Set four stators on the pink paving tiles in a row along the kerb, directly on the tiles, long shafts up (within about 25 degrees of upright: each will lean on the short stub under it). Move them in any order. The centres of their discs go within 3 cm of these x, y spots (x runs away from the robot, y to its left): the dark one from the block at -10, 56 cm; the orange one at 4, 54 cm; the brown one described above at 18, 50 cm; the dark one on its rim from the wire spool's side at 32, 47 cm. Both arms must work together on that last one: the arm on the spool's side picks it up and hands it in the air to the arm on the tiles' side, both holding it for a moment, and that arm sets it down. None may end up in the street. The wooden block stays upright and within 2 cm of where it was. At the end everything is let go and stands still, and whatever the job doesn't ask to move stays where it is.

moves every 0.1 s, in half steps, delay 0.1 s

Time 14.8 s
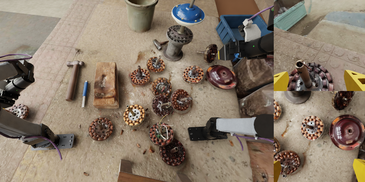C562 R605602344498588548600498507094 L340640309416541465469516594069

L583494518495540439500
L583498518493544440500
L580498518496546444500
L576500519496546448500
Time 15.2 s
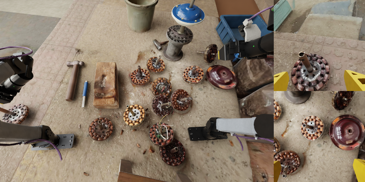C562 R605602344498588548600498507094 L349633313417553482492520598069

L564508512496538454500
L554516510495530459500
L543524508495520464500
L535528507498514467500
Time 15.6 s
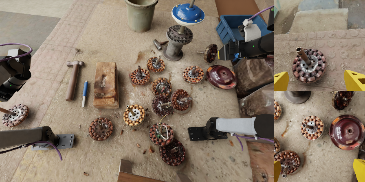C562 R605602344498588548600498507094 L354631314420559493509524597069

L531526505500508470500
L530524503503506470500
L528524504504506472500
L528524504504504472500
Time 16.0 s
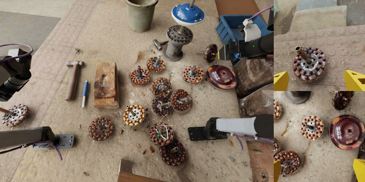C562 R605602344498588548600498507094 L354631314420560493510525596069

L526522505505504474500
L524522505503504478500
L521520505503502480500
L515516504503502483500
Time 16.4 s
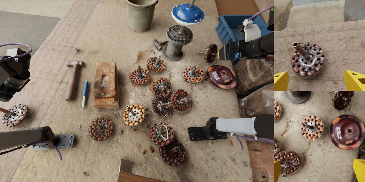C562 R605602344498588548600498507094 L356632314425566495513523596069

L512512503502502489500
L507508502502500493500
L503504500
hold
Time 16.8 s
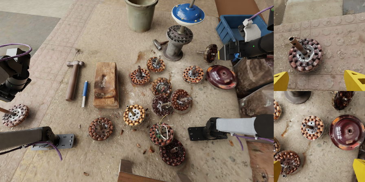C562 R605602344498588548600498507094 L358634314428569496515521597069

hold
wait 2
L505502506500504500500
L523510525498516494500
L554520550495536484500
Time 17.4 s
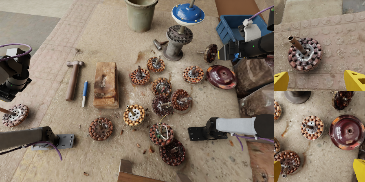C562 R605602344498588548600498507094 L360634316429571498519522596069

L594534577494560472500
L634544597493582463500
L677550608491604457500
L718550607490622453500
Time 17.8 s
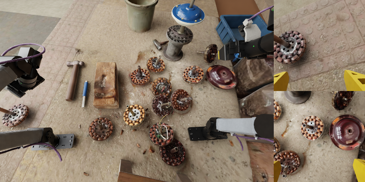C562 R605602344498588548600498507094 L377638325442580517554521582069

L755550590489638451500
L785544563489650448500
L706530544494608462500
L718520516496614461500
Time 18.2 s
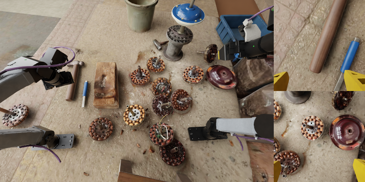C562 R605602344498588548600498507094 L415644333483591537597508524069

L740510485499628458500
L784500444503652453500
L716496455503614460500
L698488435505610459500
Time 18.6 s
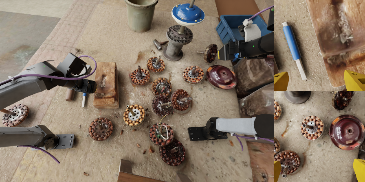C562 R605602344498588548600498507094 L448646324521593531592492461069

L687480417506610458500
L699474385508622454500
L683468377507616452500
L641468401508592457500
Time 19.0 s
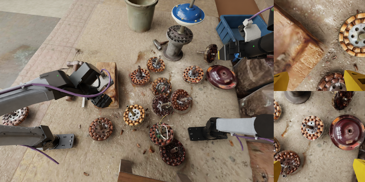C562 R605602344498588548600498507094 L471644307546588512558481421069

L602472437507564462500
L570478471506538471500
L550484493503522478500
L541490502503514483500
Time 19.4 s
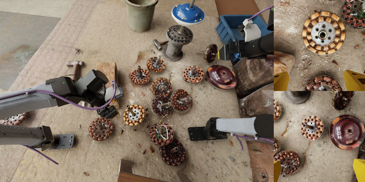C562 R605602344498588548600498507094 L479642299555583501536477409069

L537492503501512484500
L535492504502510486500
L536492505501508484500
L532490506502506486500
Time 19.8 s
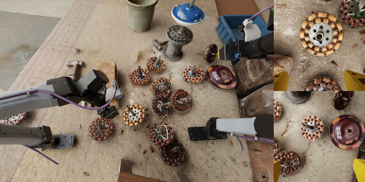C562 R605602344498588548600498507094 L481642299557583499533476409069

L525488507503504488500
L516488505503502490500
L511492504504500495500
L504496502
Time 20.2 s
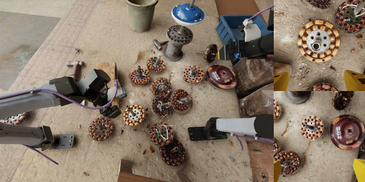C562 R605602344498588548600498507094 L484641299561579499530476408069

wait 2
L497502500
L497502500
L496502501
L496502501
L497502502
L497502502
L497502502
L497502502
L497502502
L496502501
L496502501
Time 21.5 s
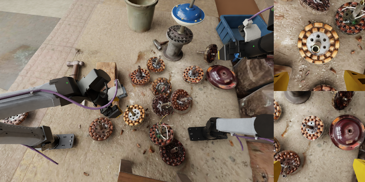C562 R605602344498588548600498507094 L484641299561579499530476407069

hold
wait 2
L512514499496500498500
L524526499495500496500
L544546500494500495476
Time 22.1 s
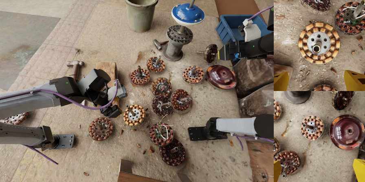C562 R605602344498588548600498507094 L485641300561579500530476408069

L562562499493500490476
L565568497496500491486
L560566498497500492500
L549552499498500491500
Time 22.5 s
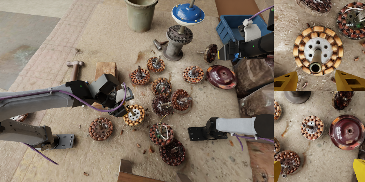C562 R605602344498588548600498507094 L494652299562579497529473408045

L540540503500498493500
L525526504501498494500
L517522503
L510518500
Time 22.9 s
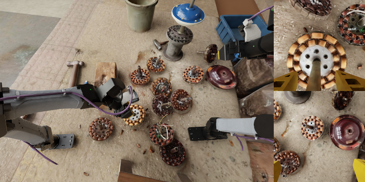C562 R605602344498588548600498507094 L497654299563577497529473408045

L507518500
L506518498
L504518499
L504518499
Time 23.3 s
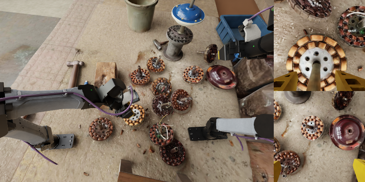C562 R605602344498588548600498507094 L498654299564577497529473408045

L502518499
L502518499499500498460
L502516499499500498460
L499512498498500501476
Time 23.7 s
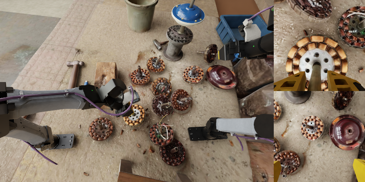C562 R605602344498588548600498507094 L499655300564577498529473408015

L499512496498500501486
L499512496498500501486
L499512496498500501486
L499500496
L498488497
L499456496
L499422496
L492384506500496500490
L486346515501494494490
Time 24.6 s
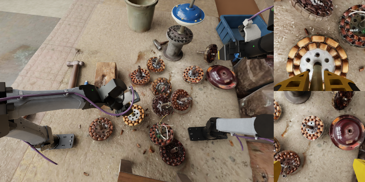C562 R605602344498588548600498507094 L496655299558581498532474409015

L499350516504496485490
L516352515507500472490
L535354517510502460490
L547350520513502453490
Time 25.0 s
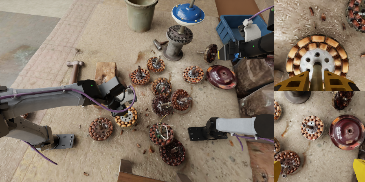C562 R605602344498588548600498507094 L490655298546589496538476411015

L551348519512504452490
L551348519513504450490
L550352518513504453490
L547366510511504454490
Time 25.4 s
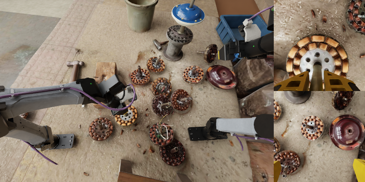C562 R605602344498588548600498507094 L492648301551586499538476411015

L523358525511498462490
L495362541513490470490
L466374565514480482490
L442392580517470493490
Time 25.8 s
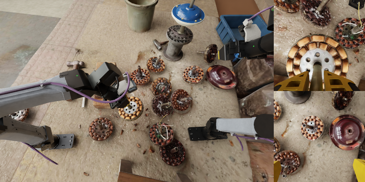C562 R605602344498588548600498507094 L493630306563578504537475411015

L434416579516468498490
L433432572517470503490
L449452552515476504490
L465462541514482502490
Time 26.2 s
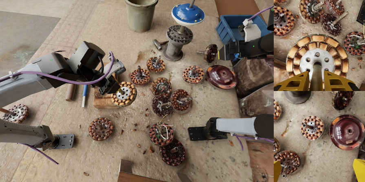C562 R605602344498588548600498507094 L481618317561578517551478417015

L484472529514488499490
L497476522513494498490
L503476520514494495490
L507474522515496494490
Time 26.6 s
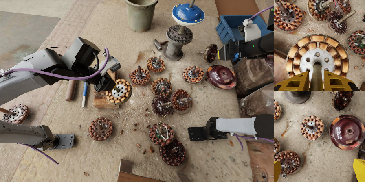C562 R605602344498588548600498507094 L479619317559579518553479418015

L508472524515496494490
L508472524517496493490
L507472522515496494490
L507478520514496495490
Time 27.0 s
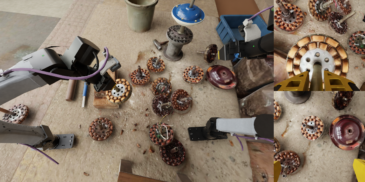C562 R605602344498588548600498507094 L479617318559578520554480418015

L510482517511498494490
L510488513508498494490
L510490510506500495490
L508492507504500495490
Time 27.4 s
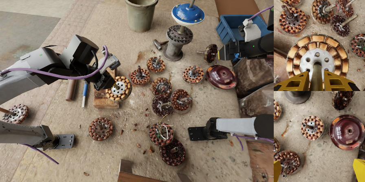C562 R605602344498588548600498507094 L479616319559578523555482418015

L508494507504500495490
L508494504504500495490
L502496513505498496490
L488502531504490499490
L465512561507478502490
L436524595506464508490
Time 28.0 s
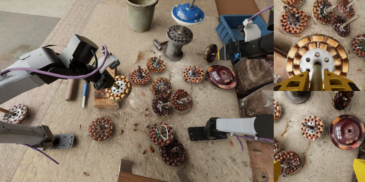C562 R605602344498588548600498507094 L476616323558577526559482421015

L402538622508452514490
L367554640508440521490
L335572644506432528490
L304588635501426534490
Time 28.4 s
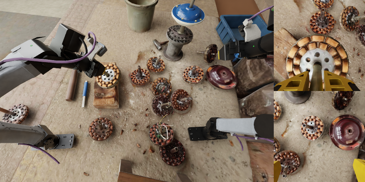C562 R605602344498588548600498507094 L455617344542578546581489443015

L275604616494422539490
L251612594486418542490
L326598557486442535490
L314600538482442536490
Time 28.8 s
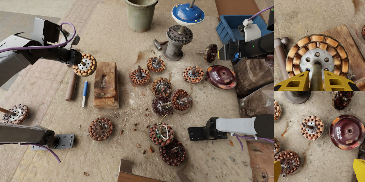C562 R605602344498588548600498507094 L423623358513581557597500477015

L295606519477436537490
L262616497471428534490
L310606491471442531490
L298606465467438537490
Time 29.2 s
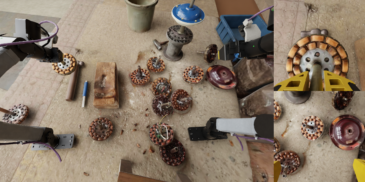C562 R605602344498588548600498507094 L393629361489583554599507509015

L302602440463438535490
L299604417461436529490
L295604398457432532490
L310600384452434533490
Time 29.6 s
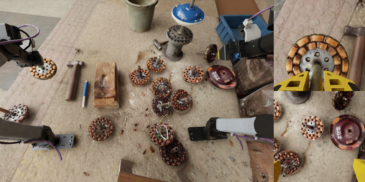C562 R605602344498588548600498507094 L362634353466584542590517540015

L346594385451444528490
L390586398454458522490
L429578418457470516490
L464572437461482511490
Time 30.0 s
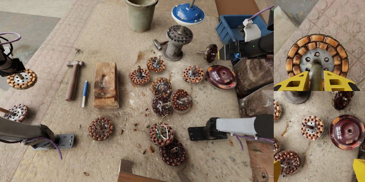C562 R605602344498588548600498507094 L346637344454584529579524556015

L480570450463488510490
L484568452463490510490
L486570451462490509490
L485570449462490509490
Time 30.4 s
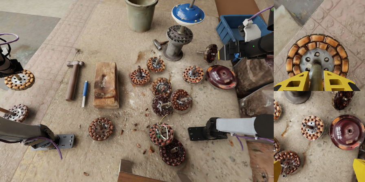C562 R605602344498588548600498507094 L345637344453583530579524556015

L486570448462490509490
L485564449463490510490
L486542453468490511490
L484512465478492514490
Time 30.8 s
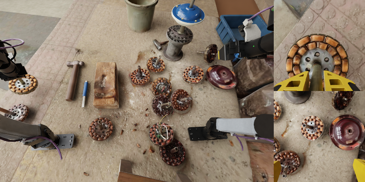C562 R605602344498588548600498507094 L345647341455587519579529554015

L483490473485494513490
L486486478490494513490
L490488480490496510490
L493490483492496506490
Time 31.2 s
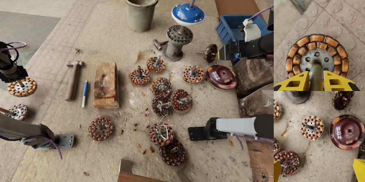C562 R605602344498588548600498507094 L344647339451586516576534555015

L498492487494498505490
L498492491
L499492496
L500492500
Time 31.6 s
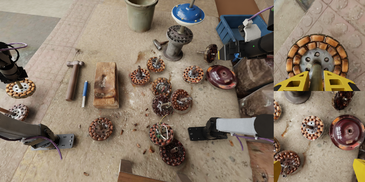C562 R605602344498588548600498507094 L343647337450585513576537554015

L500492503
L500492503
L500492503
L498492501
L498512501
L498532501
L498544501
L498556501
L503562498500500497490
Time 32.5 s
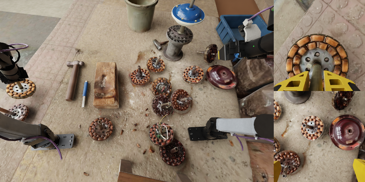C562 R605602344498588548600498507094 L343649337449585513575537554015

L505564496499500496490
L519576486492502486490
L534592475485504476490
L534586475485504476490
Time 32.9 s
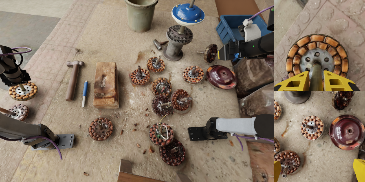C562 R605602344498588548600498507094 L344653335450586511576537553015

L530578480486504478538
L527566485489502481538
L525562487490502480528
L539576476487504472500
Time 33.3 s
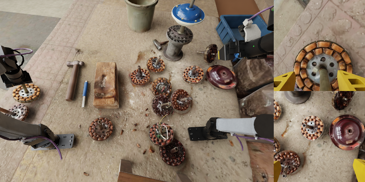C562 R605602344498588548600498507094 L342652337445583513573540555052

L549586469483504467500
L549586469482504466500
L539552481491504477518
L524510499500502487518
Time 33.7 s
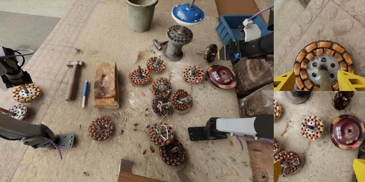C562 R605602344498588548600498507094 L343656335448585510575540553064

L536450505508504494510
L552406506510506497500
L576384501509516498500
L588384495506522498500
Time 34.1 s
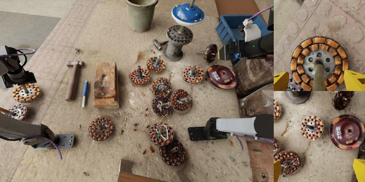C562 R605602344498588548600498507094 L350644338446583517577540550069

L579424482498520497500
L564462475490516493500
L538488474490508493500
L522494479494502492500
